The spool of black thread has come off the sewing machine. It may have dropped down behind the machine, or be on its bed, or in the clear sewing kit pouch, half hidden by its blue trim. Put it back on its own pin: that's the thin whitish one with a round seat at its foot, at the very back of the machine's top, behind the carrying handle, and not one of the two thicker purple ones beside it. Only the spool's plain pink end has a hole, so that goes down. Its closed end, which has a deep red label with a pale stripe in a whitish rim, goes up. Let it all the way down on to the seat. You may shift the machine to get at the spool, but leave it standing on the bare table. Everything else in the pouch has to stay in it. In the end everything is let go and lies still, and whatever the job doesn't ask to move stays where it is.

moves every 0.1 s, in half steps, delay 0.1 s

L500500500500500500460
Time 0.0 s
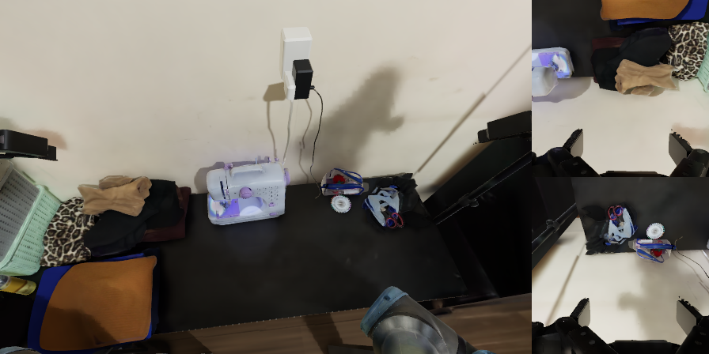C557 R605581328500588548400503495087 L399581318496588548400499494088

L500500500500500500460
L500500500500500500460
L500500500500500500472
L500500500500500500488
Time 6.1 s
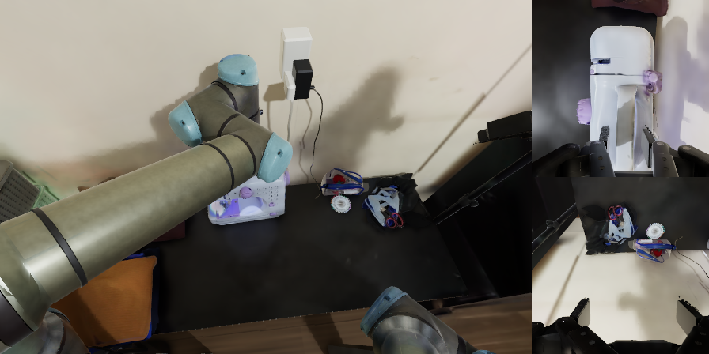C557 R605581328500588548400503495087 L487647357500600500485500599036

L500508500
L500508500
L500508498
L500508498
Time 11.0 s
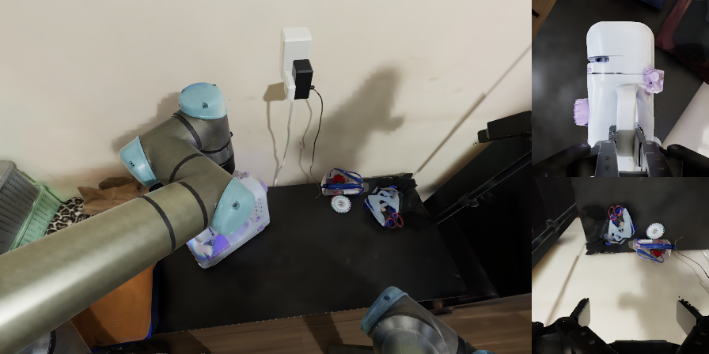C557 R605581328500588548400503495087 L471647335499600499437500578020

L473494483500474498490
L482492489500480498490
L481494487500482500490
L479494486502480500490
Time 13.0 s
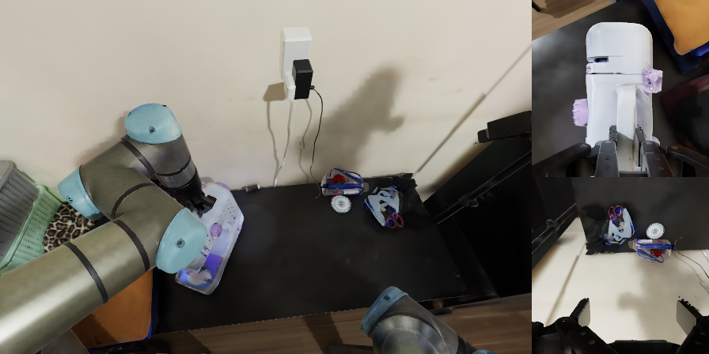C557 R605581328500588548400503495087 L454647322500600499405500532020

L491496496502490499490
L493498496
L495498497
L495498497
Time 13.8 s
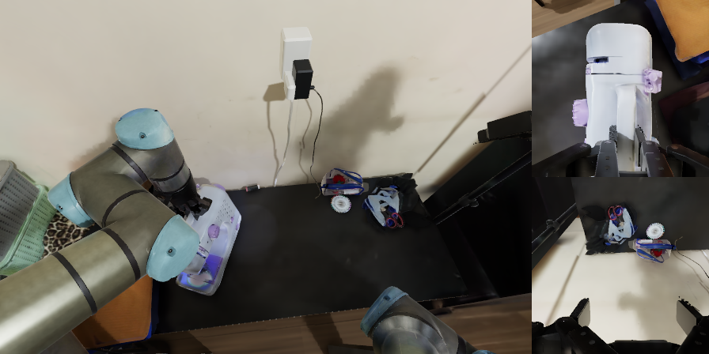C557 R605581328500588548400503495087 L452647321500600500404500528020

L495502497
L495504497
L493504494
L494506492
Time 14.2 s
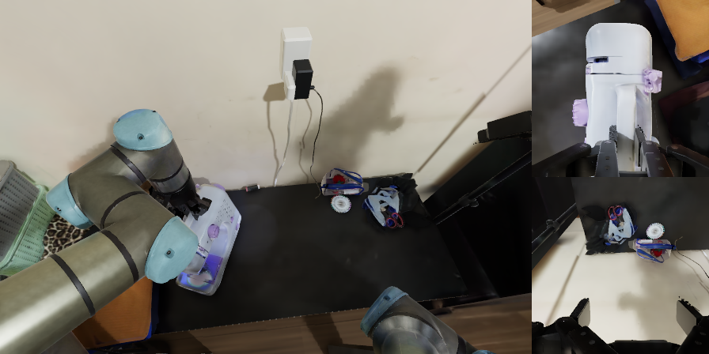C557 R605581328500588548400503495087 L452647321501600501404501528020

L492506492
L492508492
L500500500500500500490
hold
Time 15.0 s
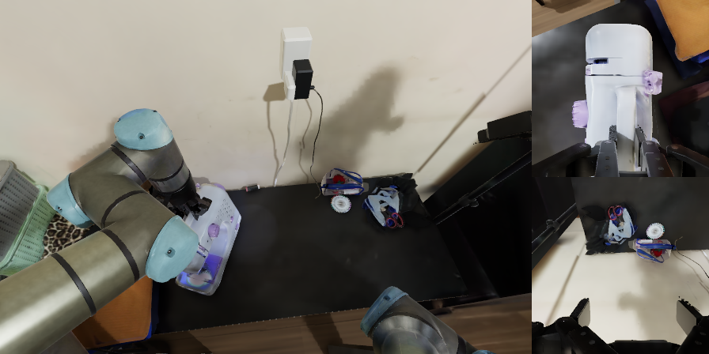C557 R605581328500588548400503495087 L452647321501600500404500528020

L503494503
L501496502
hold
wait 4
L500500500500500500540
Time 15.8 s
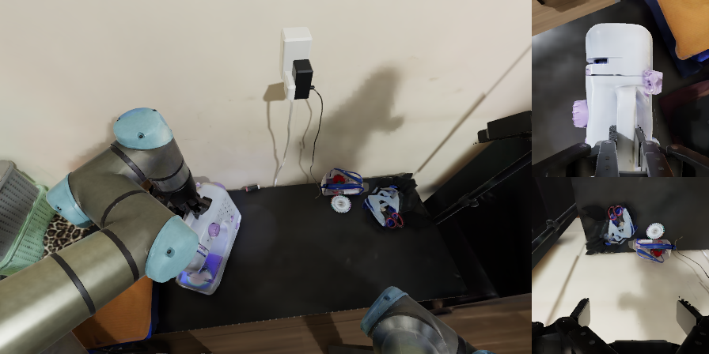C557 R605581328500588548400503495087 L452647321501600501404501528020

L500500500500500500540
L500500500500500500540
L499502498498500501540
L499502498498500501531
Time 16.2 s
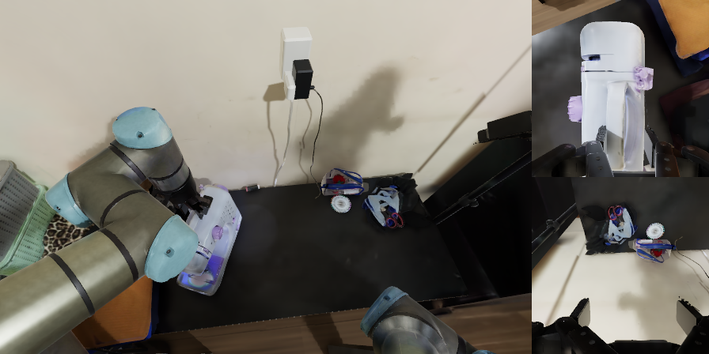C557 R605581328500588548400503495087 L452646321501600501404501528054

L500502500498500501518
L500502500500500500505
hold
hold
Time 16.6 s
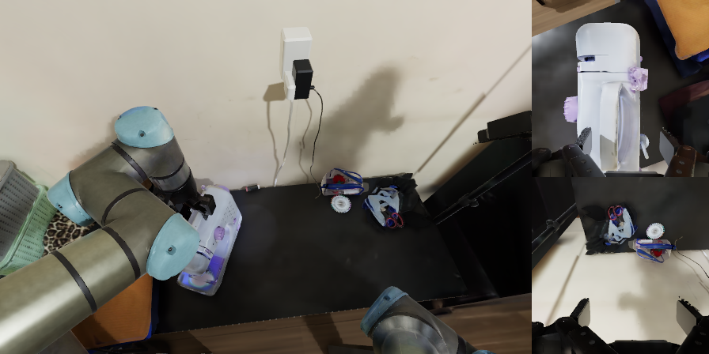C557 R605581328500588548400503495087 L452647321501600501404501528072

hold
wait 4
L502488499
L502476499
L506466500
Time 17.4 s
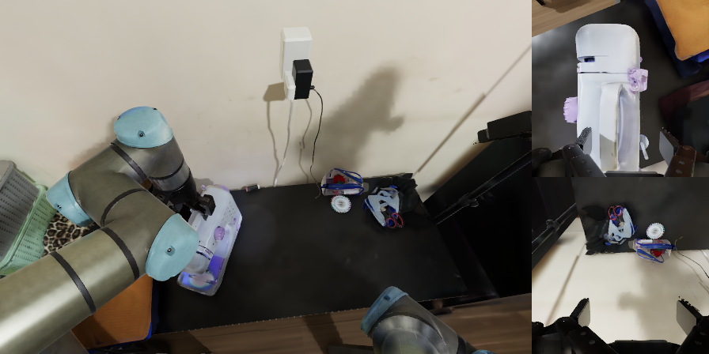C557 R605581328500588548400503495087 L452645321501600500404500528072

L506466500
L506466500
L504466499
L504470499
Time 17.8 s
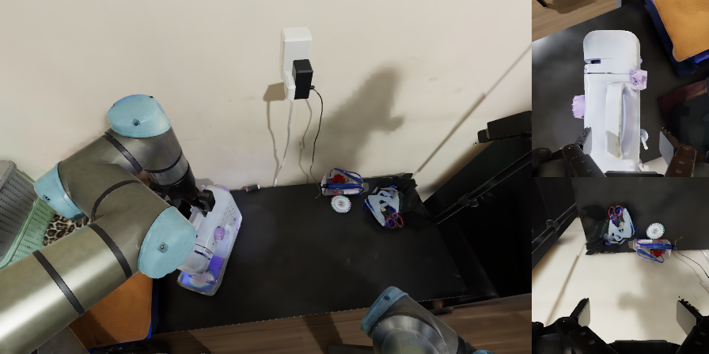C557 R605581328500588548400503495087 L453639321501600500404500528072

L504480499
L502492500
hold
hold
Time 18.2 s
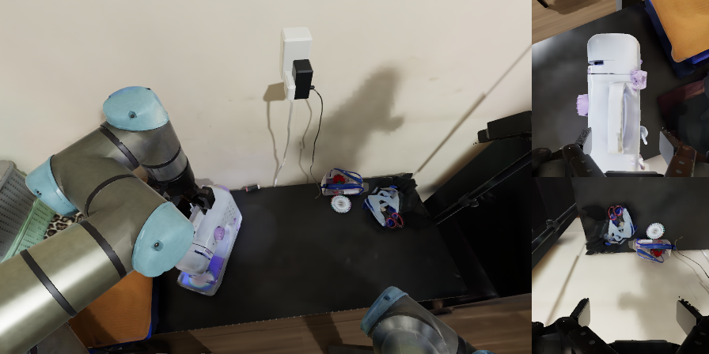C557 R605581328500588548400503495087 L454637321501600501404500528072

hold
R499504506
R497516522498500501500
R491536545495498503500
R478560569493498502500
R459582589491498502500
R435602603491498502500
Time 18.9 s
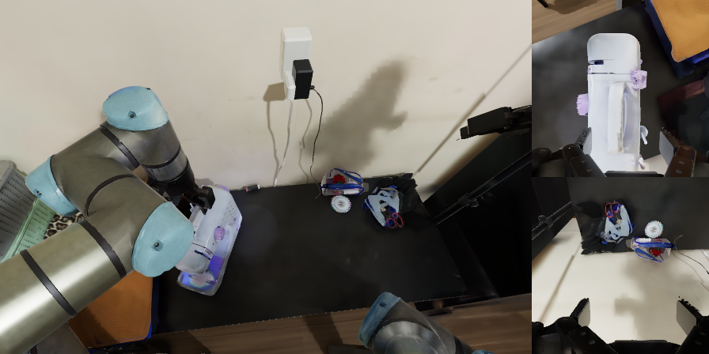C557 R602590339499589545400502494087 L454637321501600501404500528072

R405624612489498501500
R373642610491498502500
R339658599492498500500
R311670576494498499500
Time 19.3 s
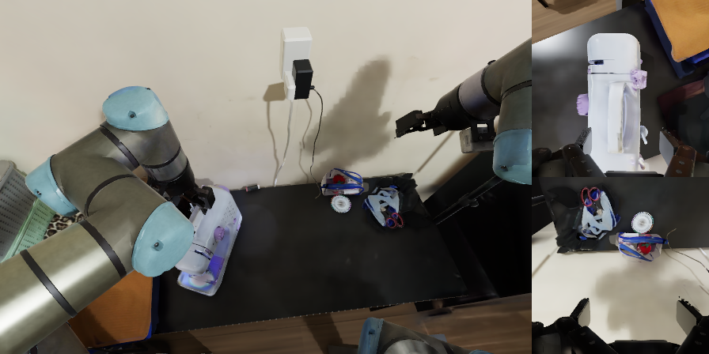C557 R581614359497591540400500492087 L454637321501600501404500528072

R290678548
R280678514499498498500
R282674482502498499500
R293664454505498497500
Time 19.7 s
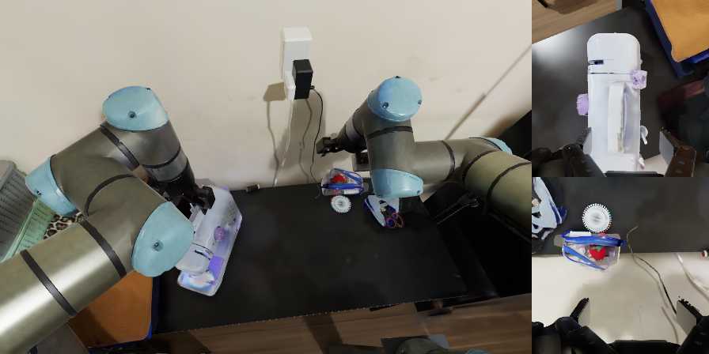C557 R542646364498592539400502491087 L454637321501600501404500528072

R315648432506498500500
R342628423
R377604423504498501500
R411578436
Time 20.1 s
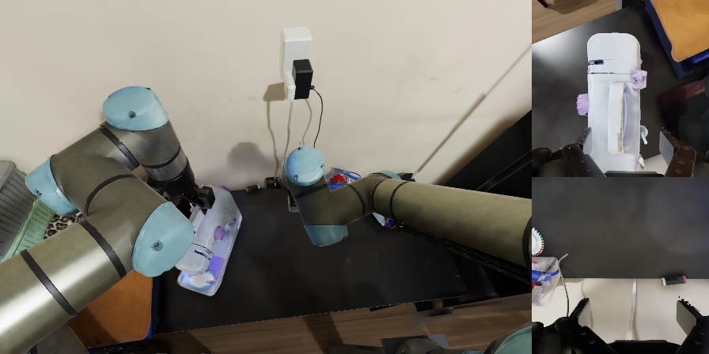C557 R512670351498591542401502490087 L454637321501600501404500528072

R447548458504500501500
R476522480
R496508493
hold
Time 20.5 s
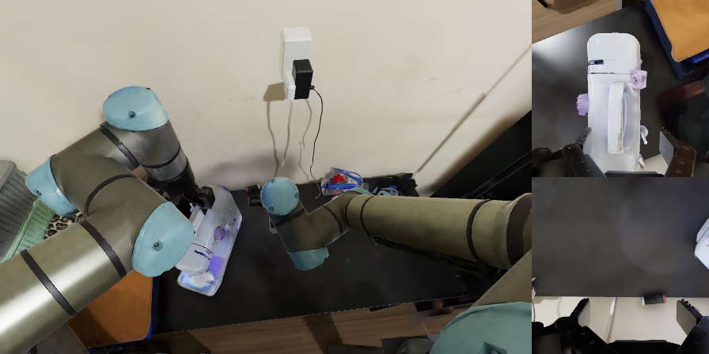C557 R505676346497590544401502490087 L454637321501600501404500528072

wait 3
R490510514498498500500
R468534552494492499500
R438570600488486499500
R423604631484484498500
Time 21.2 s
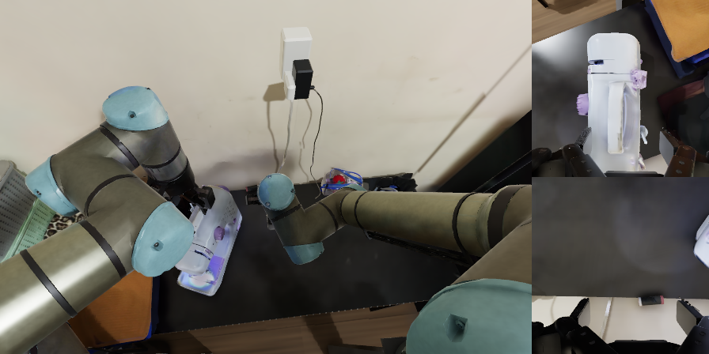C557 R500681354496591541401502486087 L454637321501600501404500528072

R422622635482482499500
R438618614485484500500
R460586576489488501500
R483542535496496501500
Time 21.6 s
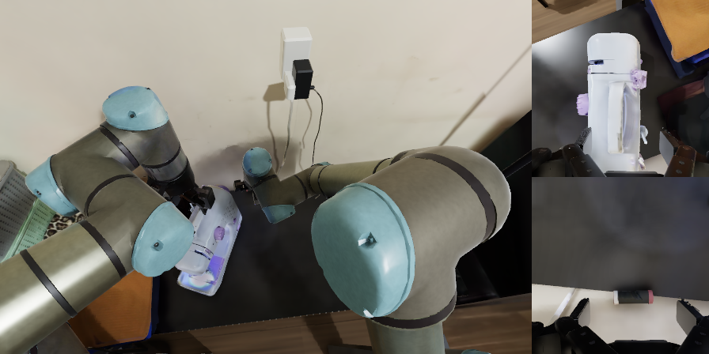C557 R488702375492595532403500476087 L454637321501600501404500528072

R496510509
hold
hold
hold
R500506502500500500484
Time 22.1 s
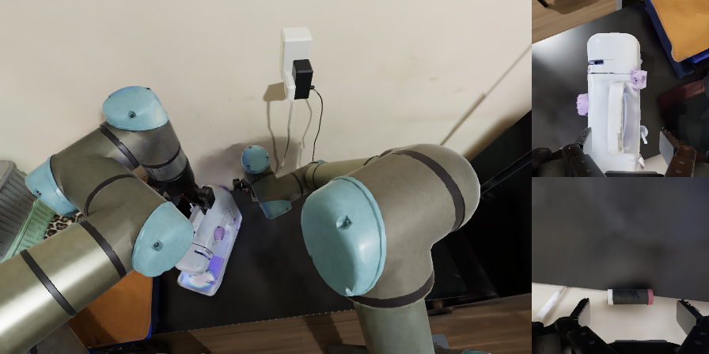C557 R487703376492595531403500476087 L454637321501600501404500528072

R499512504500500500484
R499514506500500500485
R500512508
R500512506
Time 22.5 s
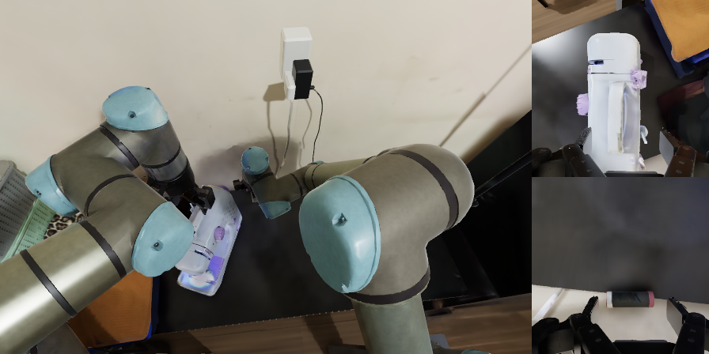C557 R487705377492595531403500476071 L454637321501600501404500528072

R500512506
R499510504
R499508506
R499508504
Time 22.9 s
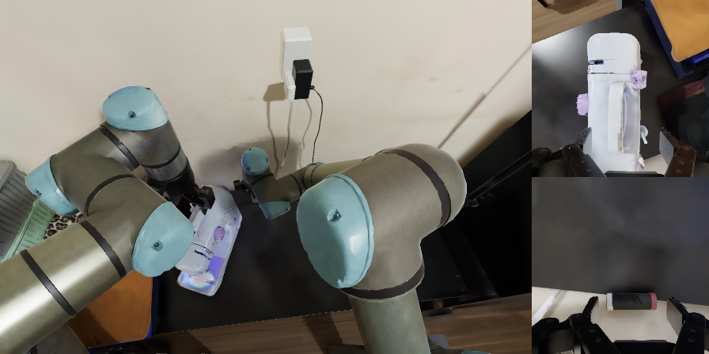C557 R487707377492595531403500476071 L454637321501600501404500528072

R499508504
R499506504
R499506504
R499504504
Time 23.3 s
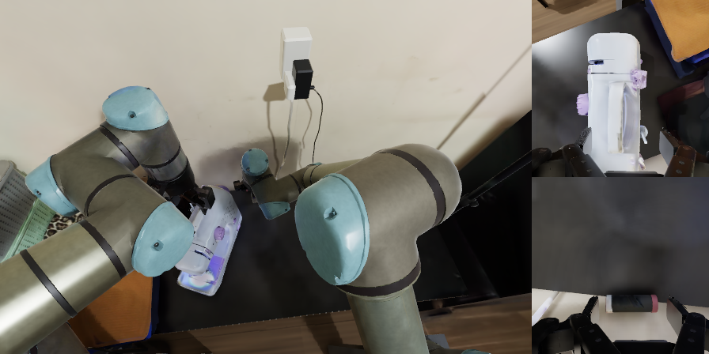C557 R487708378492595531403500476071 L454637321501600501404500528072

R500506502
R499504504
R500506502
R499504504
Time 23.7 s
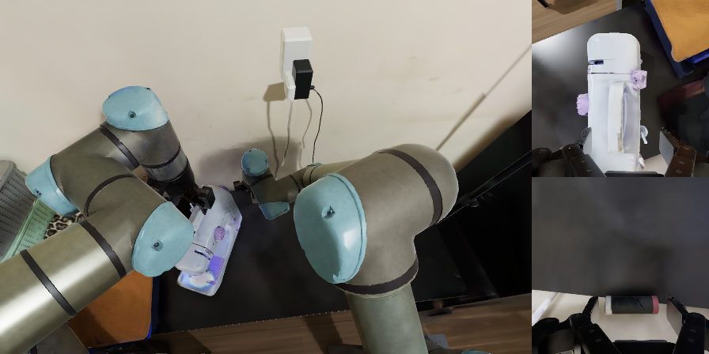C557 R487709378492595531403500476071 L454637321501600501404500528072

R501506502
R501506504
R500506502
R500506502
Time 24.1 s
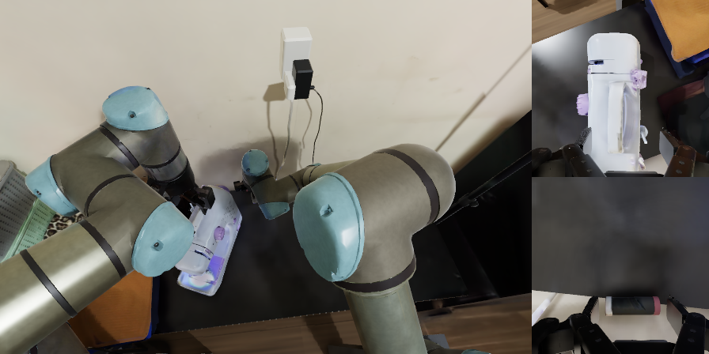C557 R487710378492595531403500476071 L454637321501600501404500528072

R500504502
hold
hold
hold
